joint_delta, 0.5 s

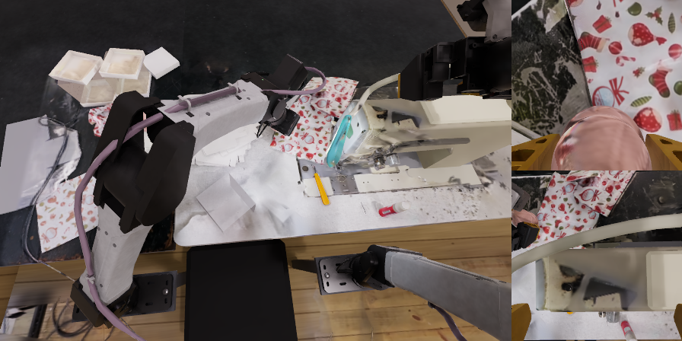R joints -13 78 98 -84 -6 -10, 277 -314 321, 47 0 -88, -1 -100 -1, 94. L joints -44 135 108 -33 -4 -6, 422 -120 51, 41 -30 -86, -60 -80 -1, 55. Camera 53 3 568, 38 -7 -92, -8 -100 4

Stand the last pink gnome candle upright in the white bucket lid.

R500500500500500500501 L557323358489487477489
